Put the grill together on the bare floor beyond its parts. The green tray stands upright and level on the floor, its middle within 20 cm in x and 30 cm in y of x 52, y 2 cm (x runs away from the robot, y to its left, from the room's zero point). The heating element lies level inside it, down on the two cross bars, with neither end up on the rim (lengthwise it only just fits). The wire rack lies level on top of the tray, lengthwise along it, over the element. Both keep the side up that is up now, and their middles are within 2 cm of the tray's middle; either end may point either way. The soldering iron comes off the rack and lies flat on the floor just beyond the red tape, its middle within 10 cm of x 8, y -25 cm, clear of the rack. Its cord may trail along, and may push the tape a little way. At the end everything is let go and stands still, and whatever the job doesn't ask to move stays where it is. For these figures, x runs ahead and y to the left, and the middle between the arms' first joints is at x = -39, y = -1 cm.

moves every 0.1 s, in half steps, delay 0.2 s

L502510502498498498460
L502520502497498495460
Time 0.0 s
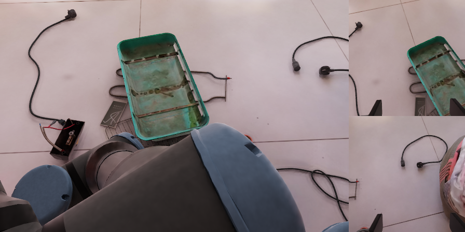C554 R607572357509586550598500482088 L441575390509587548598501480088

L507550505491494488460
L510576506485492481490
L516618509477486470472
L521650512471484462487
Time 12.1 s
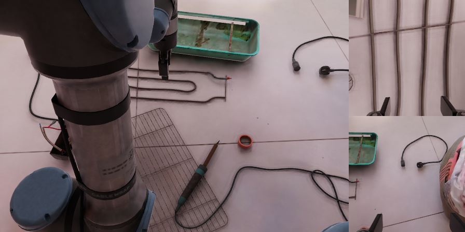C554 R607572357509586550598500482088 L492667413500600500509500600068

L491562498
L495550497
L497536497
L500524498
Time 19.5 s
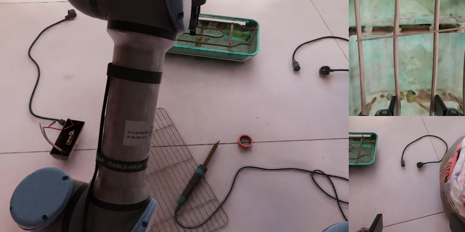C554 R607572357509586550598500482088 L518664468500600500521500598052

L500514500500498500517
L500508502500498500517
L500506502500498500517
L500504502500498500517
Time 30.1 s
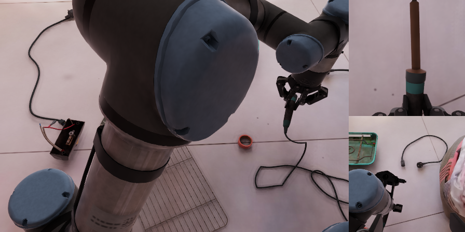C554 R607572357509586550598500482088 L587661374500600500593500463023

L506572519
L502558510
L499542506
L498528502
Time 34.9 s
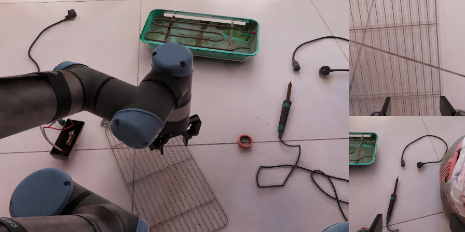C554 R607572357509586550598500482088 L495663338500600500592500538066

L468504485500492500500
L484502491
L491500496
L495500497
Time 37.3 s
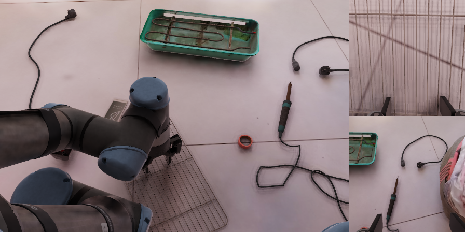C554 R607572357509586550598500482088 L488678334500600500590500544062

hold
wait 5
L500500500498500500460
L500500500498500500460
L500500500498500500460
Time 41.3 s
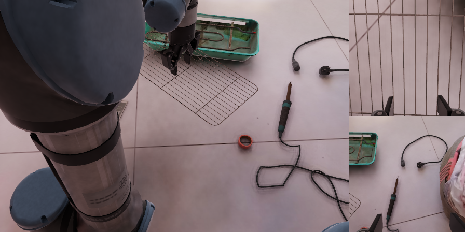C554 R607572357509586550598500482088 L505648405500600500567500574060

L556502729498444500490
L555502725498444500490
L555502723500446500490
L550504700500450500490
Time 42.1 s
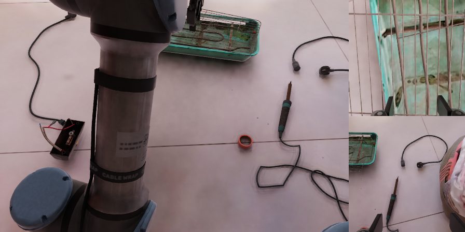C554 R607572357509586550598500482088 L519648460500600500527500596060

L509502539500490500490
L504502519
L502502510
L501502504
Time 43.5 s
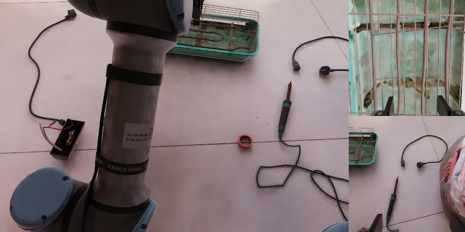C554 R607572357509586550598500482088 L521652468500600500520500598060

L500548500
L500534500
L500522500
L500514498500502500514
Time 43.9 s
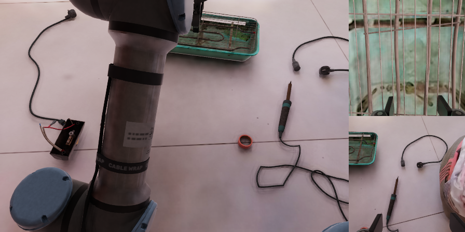C554 R607572357509586550598500482088 L521659468500600500520500598060

L500508498500502500506
L500506498500502500506
L500504498500502500506
hold
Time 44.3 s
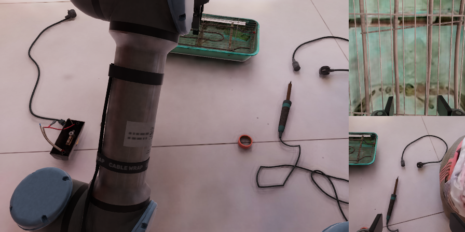C554 R607572357509586550598500482088 L521662468500600500520500598064

L500500500
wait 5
L500490500
L500480500
L500458500
L500438500
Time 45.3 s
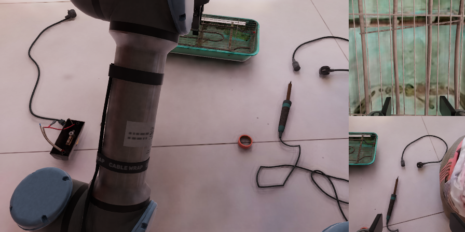C554 R607572357509586550598500482087 L521662468500600500521500598066

L494404493502498500522
L487376487502498500522
L461364456502498500522
L436358428500498500521
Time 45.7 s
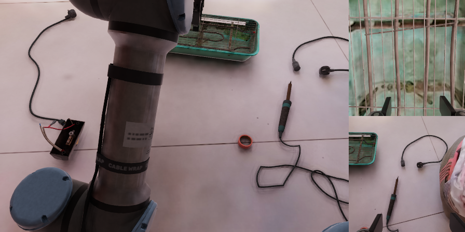C554 R607572357509586550598500482087 L521656468500600500521500598066

L417364406500500500507
L404372393
L409388396
L417404404
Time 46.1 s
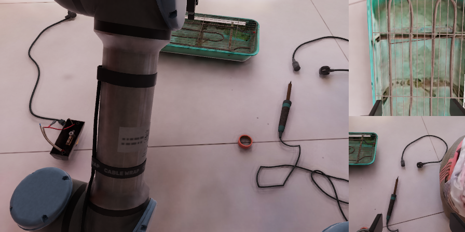C554 R607572357509586550598500482087 L515640461500600500520500598088

L436426424
L450444442
L469464462
L481478478
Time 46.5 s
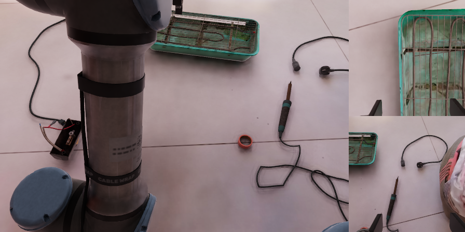C554 R607572357509586550598500482087 L505628450500600500521500598088

L489488486
L494492493
L497494495
L499496496
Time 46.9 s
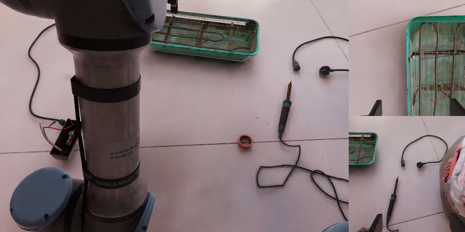C554 R607572357509586550598500482087 L502625447500600500521500598088

L499496496
L499498496
L499498496
hold
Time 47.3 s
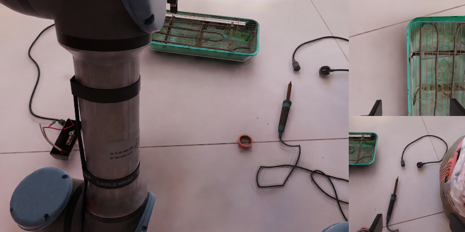C554 R607572357509586550598500482087 L502624447500600500521500598088

hold
hold
hold
hold
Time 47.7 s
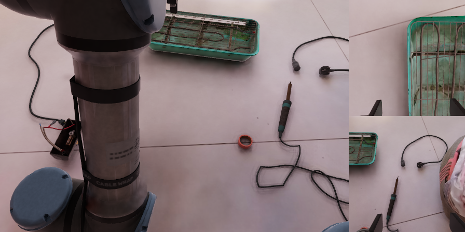C554 R607572357509586550598500482087 L502624446500600500521500598088

hold
hold
hold
hold
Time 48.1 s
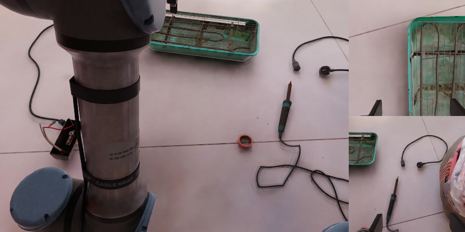C554 R607572357509586550598500482087 L502624446500600500521500598088

done
